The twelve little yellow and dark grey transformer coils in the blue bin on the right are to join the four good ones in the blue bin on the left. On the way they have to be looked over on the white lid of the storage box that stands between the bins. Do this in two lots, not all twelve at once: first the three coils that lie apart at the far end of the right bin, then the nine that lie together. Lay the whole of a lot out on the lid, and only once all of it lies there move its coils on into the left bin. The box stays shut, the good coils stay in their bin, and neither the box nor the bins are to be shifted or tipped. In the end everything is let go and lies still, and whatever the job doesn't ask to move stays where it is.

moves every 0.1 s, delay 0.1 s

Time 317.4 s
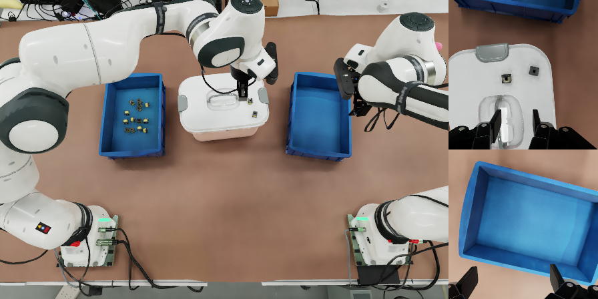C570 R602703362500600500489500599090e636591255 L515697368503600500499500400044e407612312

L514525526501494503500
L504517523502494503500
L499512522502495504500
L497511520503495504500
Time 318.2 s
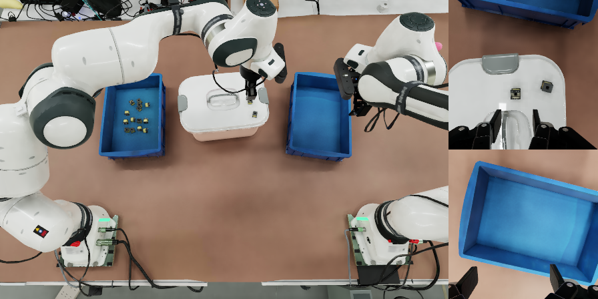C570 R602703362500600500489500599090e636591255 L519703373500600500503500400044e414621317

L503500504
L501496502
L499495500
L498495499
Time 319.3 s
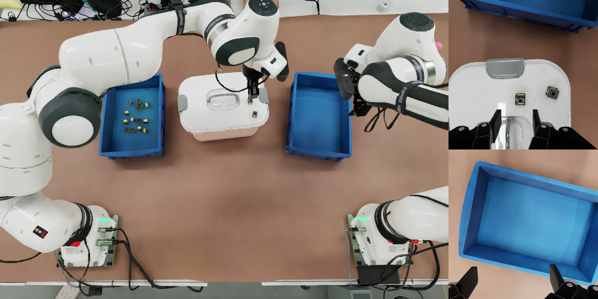C570 R602703362500600500489500599090e636591255 L521704375500600500505500400044e416623318

L497500498
L497501498
L497501499
L498501500
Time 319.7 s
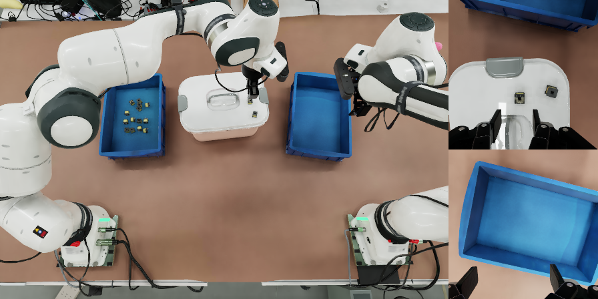C570 R602703362500600500489500599090e636591255 L521704375500600500505500400044e415623318

hold
L499500502
hold
hold
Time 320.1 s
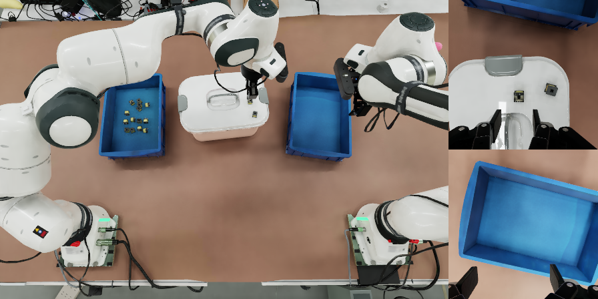C570 R602703362500600500489500599090e636591255 L520704375499600500505500400044e415622317

L502500500
L503500499
L503500499
L502500499
hold
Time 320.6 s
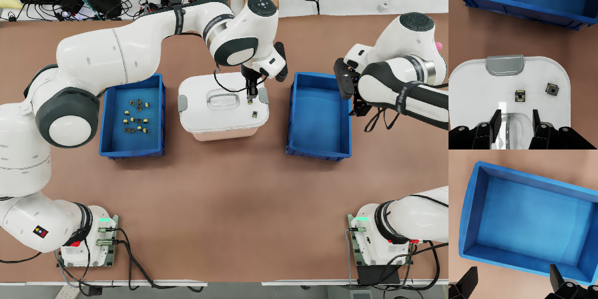C570 R602703362500600500489500599090e636591255 L520704375500600500505500400044e415622318

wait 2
L505511500499501500500
L509522501499502500500
L509534501
L509543502500503500500
L507544504
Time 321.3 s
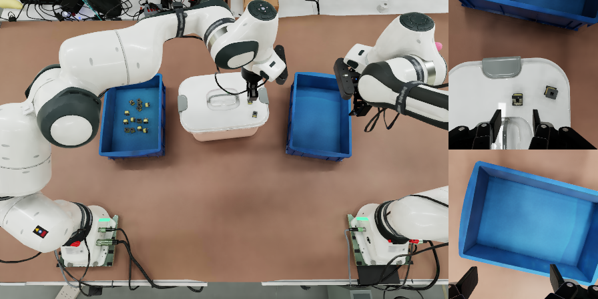C570 R602703362500600500489500599090e636591255 L521708374500600500504500400044e415623318

L506539505
L503526505
L502514505
L502507505
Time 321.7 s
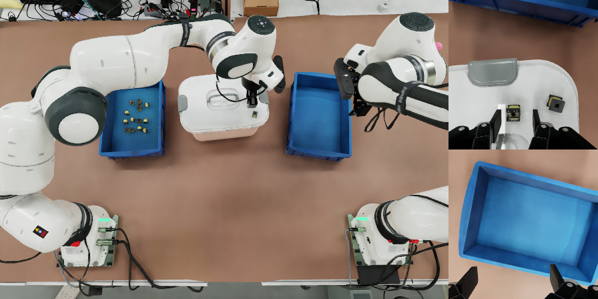C570 R602703362500600500489500599090e636591255 L521718373500600499503499400044e416626320

L502504505
L501504505
L501504505
L502504504
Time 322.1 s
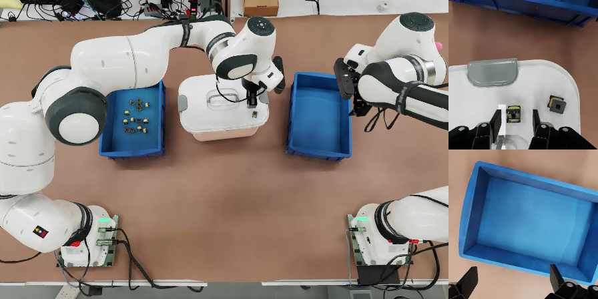C570 R602703362500600500489500599090e636591255 L521718374500600499502499400044e416626320

L502503503
L503503502
L503502502
L503502502
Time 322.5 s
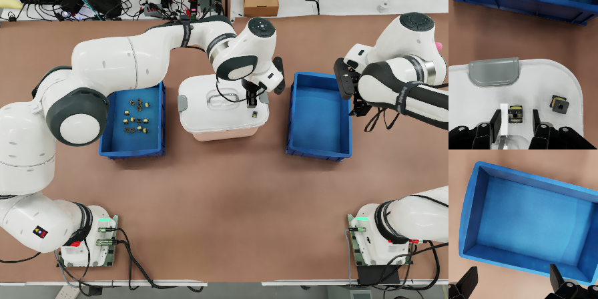C570 R602703362500600500489500599090e636591255 L521719374499600501502501400044e417626320

L502501502
L502500502
L502499502
L502498501499500500460
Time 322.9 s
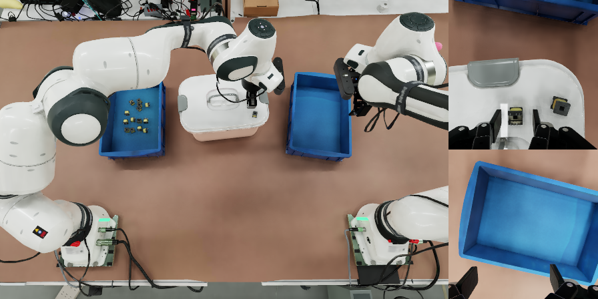C570 R602703362500600500489500599090e636591255 L521719374500600500502500400044e417627320

L501499500499500500460
L500499499499500500460
L499500498499500501475
L499499498499500501485
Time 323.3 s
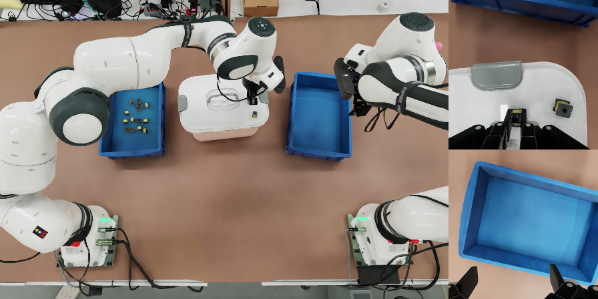C570 R602703362500600500489500599090e636591255 L522719375500600501502501400015e417627320

L499500498499500501485
L499500498499500500485
hold
hold
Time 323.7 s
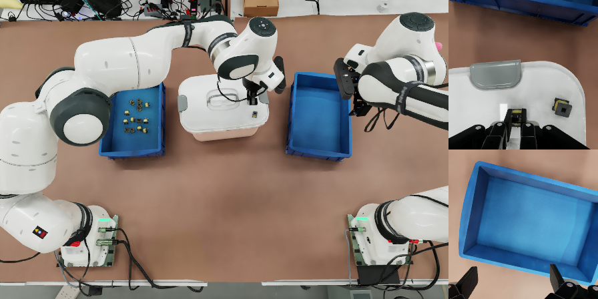C570 R602703362500600500489500599090e636591255 L522719375499600500502500400015e417627320

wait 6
L497488499
L495476498
L479460495
L462447492
L437450487
L414459482
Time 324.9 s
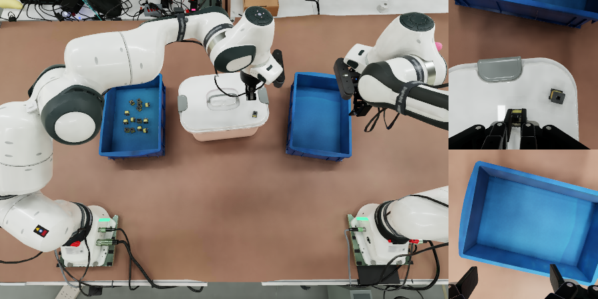C570 R602703362500600500489500599090e636591255 L519710375502600498502498400015e413623319

L398477477502499503490
L390492475503498503490
L389506474504497503490
L389513474504497502490
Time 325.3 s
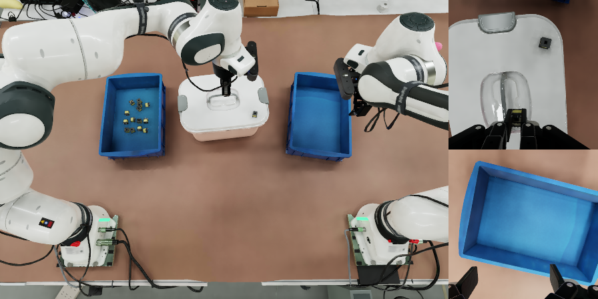C570 R602703362500600500489500599090e636591255 L496702372502600496501496400015e398607310

L391518474505497502490
L393520475505497502490
L395522476505497502490
L397523478506497502490
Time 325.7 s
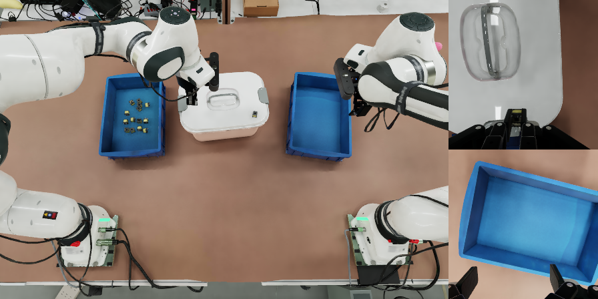C570 R602703362500600500489500599090e636591255 L468707366501600495502495400015e387595292

L399525480506497501490
L401527481506497501490
L403531481505497501490
L406533481505497501490
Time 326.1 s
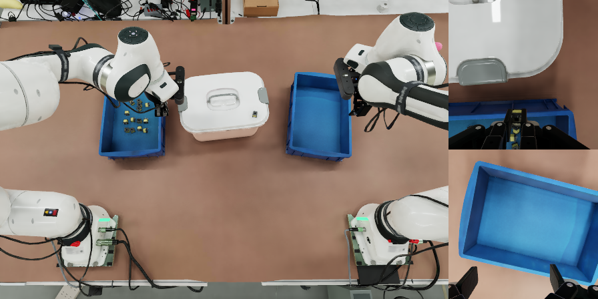C570 R602703362500600500489500599090e636591255 L442716361500600496503496400015e383591277

L410537482504497500490
L413541482504497500490
L420546483504497500490
L426549483504497500490
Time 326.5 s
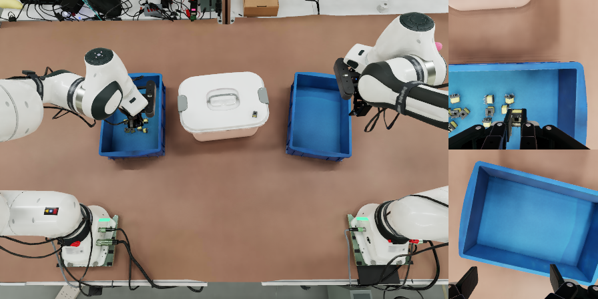C570 R602703362500600500489500599090e636591255 L416729357500600497504497400015e381591272

L441549485503498500490
L454551488
L470546493
L482542496
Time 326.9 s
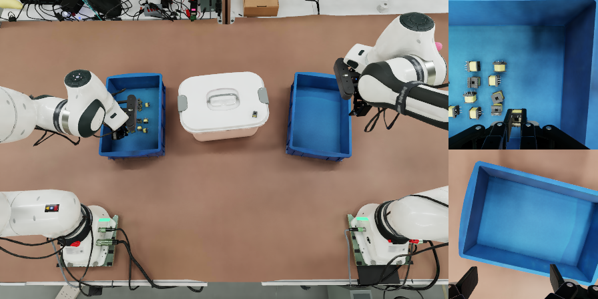C570 R602703362500600500489500599090e636591255 L399743353500600499506499400015e379591276

L491531499
L495522499
L497514500
L497509502
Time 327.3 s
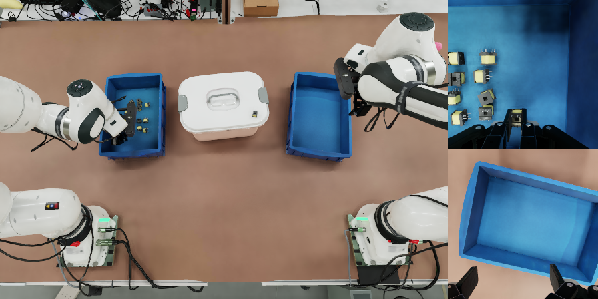C570 R602703362500600500489500599090e636591255 L397752352500600498504498400015e377593287

L496506503502498501490
L496505504502497501490
L496504503502497500490
L496504503
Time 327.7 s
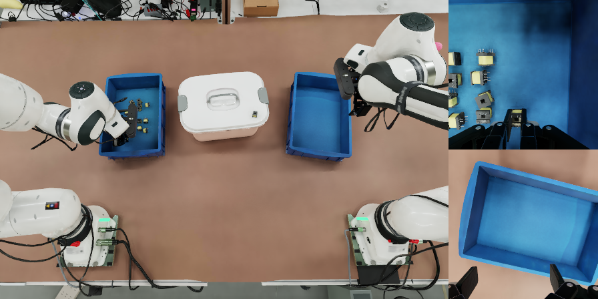C570 R602703362500600500489500599090e636591255 L397753352500600499504499400015e377593290

L496503502
L496503502
L496503502
L497502502
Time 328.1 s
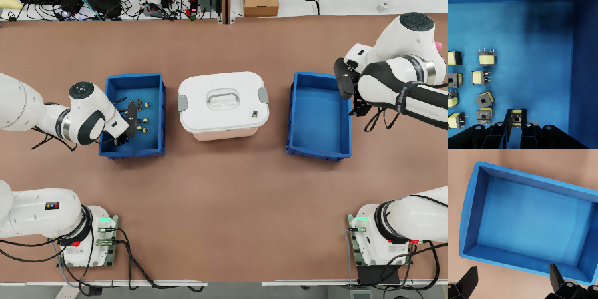C570 R602703362500600500489500599090e636591255 L397754352500600499505499400015e377593291

L497502501501499501519
L498502499500499501519
L500501499500499500519
L501500499500500500509
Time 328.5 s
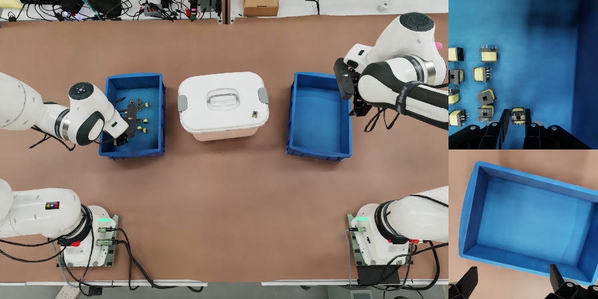C570 R602703362500600500489500599090e636591255 L396754353500600500506500400029e376594291

hold
hold
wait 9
L502484500
L504469500
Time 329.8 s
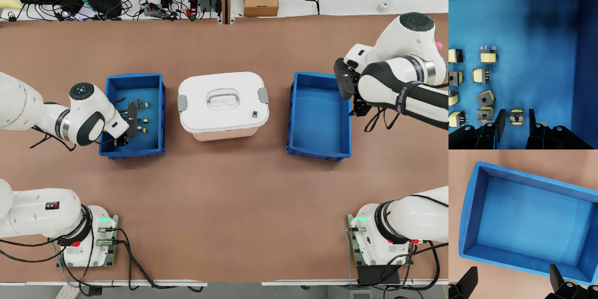C570 R602703362500600500489500599090e636591255 L396754353500600500506500400034e377594291

L518448501500502500511
L531429503501504501511
L549421504502506501510
L561421503503506501500
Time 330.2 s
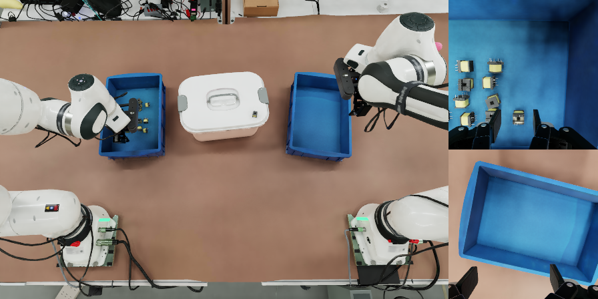C570 R602703362500600500489500599090e636591255 L402744353500600498506498400044e379592281

L570430502502505500500
L575440502501504500500
L580451503499504499500
L584458504498504499500
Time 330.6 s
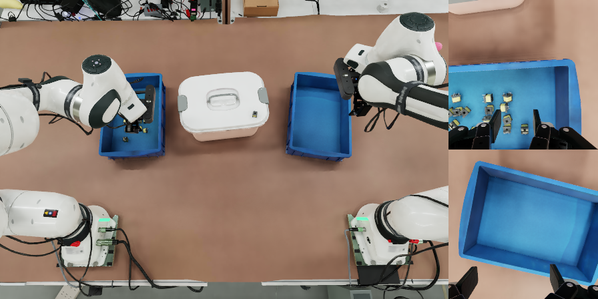C570 R602703362500600500489500599090e636591255 L422724355499600502499502400045e380591264

L587464505497504499500
L589469507497504499500
L591475509496504500500
L592479511496504500500
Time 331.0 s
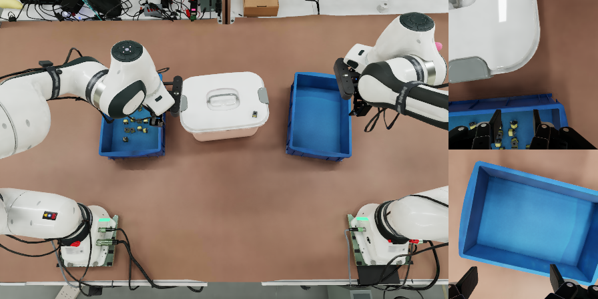C570 R602703362500600500489500599090e636591255 L447711355500600504495504400045e383591266

L595483512495504500500
L596485513495504499500
L598487513495504499500
L599488514495504499500
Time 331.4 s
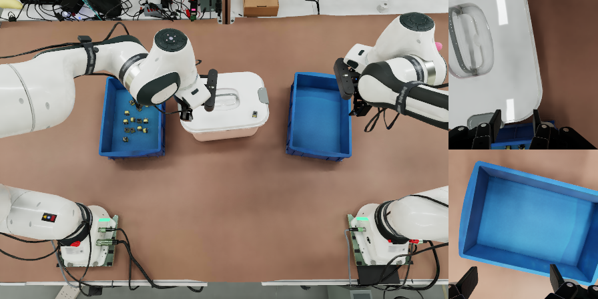C570 R602703362500600500489500599090e636591255 L473704356499600504491504401045e387593281

L600491514495504500500
L601493514495504500500
L597499514495503500500
L593503515495503500500
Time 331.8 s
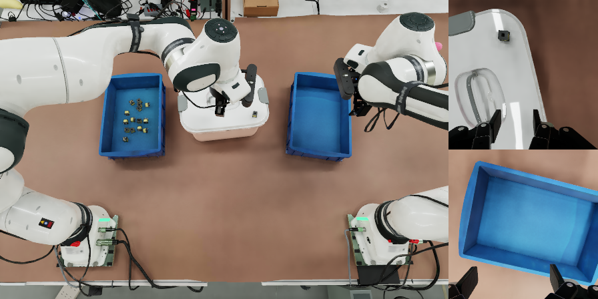C570 R602703362500600500489500599090e636591255 L500700357500600504485504401045e397601300

L574512515496502500500
L557517515496501500500
L534514514
L517507513
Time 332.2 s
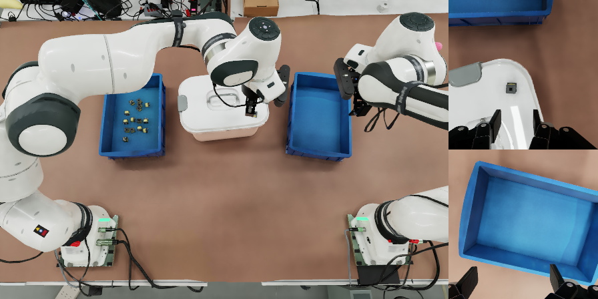C570 R602703362500600500489500599090e636591255 L521703358500600501482501402045e411614311

L507499512
L502494510
L501494507
L501497503
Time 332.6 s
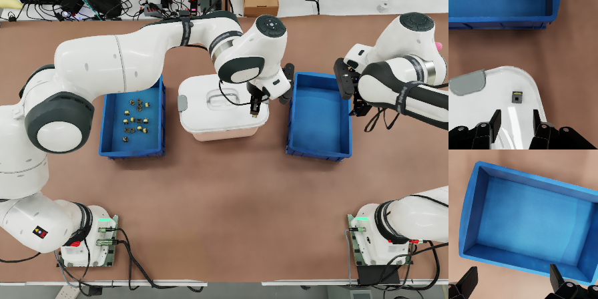C570 R602703362500600500489500599090e636591255 L524704361499600500483500401045e415619314

L502501500
L502504498
L502504498
L501503499
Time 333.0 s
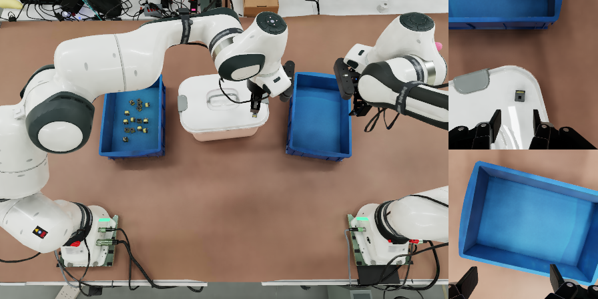C570 R602703362500600500489500599090e636591255 L524703361499600500483500401045e415619314

hold
hold
L500498500
L500498500
hold
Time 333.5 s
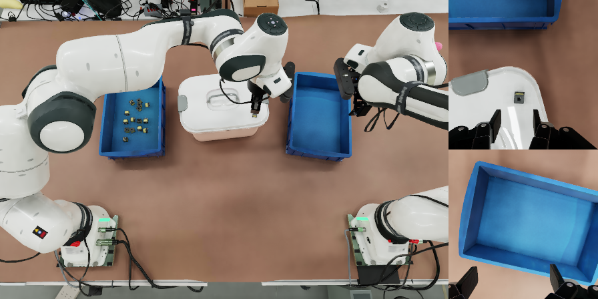C570 R602703362500600500489500599090e636591255 L524704361499600499483499401045e415620314

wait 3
L503510501
L506521501
L507534500
L508543499
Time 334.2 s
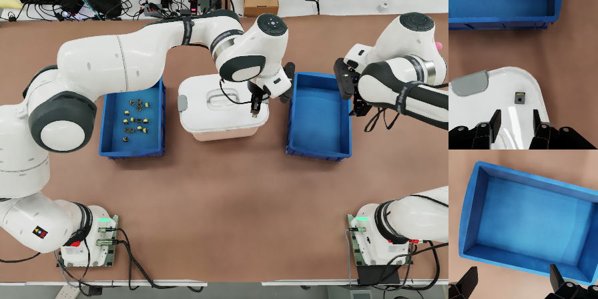C570 R602703362500600500489500599090e636591255 L525706362499600500482499402045e416621315

L506542498
L503537498
L499523497
L496512497
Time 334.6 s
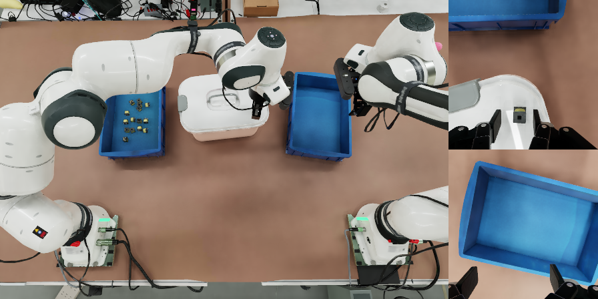C570 R602703362500600500489500599090e636591255 L527717362500600498481498402045e417625318

L496504498503498500500
L495501499503498501500
L495500499503498501500
L494500498503498501500
